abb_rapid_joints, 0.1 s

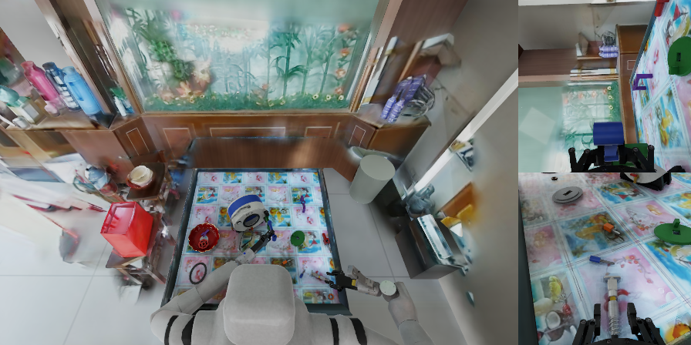R joints -45 63 12 -90 37 -23 59, 260 -324 49, 33 80 -49, 93 -37 1, 33. L joints -12 31 53 -104 61 8 4, 439 -48 143, 72 -70 0, 0 0 -100, 16. Camera -72 14 1237, 64 0 -77, 2 -100 1
T_ROB_R: MoveAbsJ [-44.9,62.9,12.1,-90.5,36.9,-22.6,59.0], vmax, fine, tool0;
T_ROB_R: g_MoveTo 32.9;
T_ROB_L: MoveAbsJ [-12.2,31.5,53.0,-103.7,61.1,8.2,3.9], vmax, fine, tool0;
T_ROB_L: g_MoveTo 15.8;

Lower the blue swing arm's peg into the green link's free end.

T_ROB_R: g_MoveTo 32.8;
T_ROB_L: MoveAbsJ [-12.1,31.3,53.2,-103.0,61.2,8.1,4.3], vmax, fine, tool0;
T_ROB_L: g_MoveTo 0.0;
